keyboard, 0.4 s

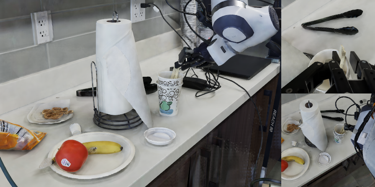R 134 336 1115, -63 54 56, 77 40 49, 28. Camera 499, 0 36 93, 100 0 0

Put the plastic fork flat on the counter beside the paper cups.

> a1 x28
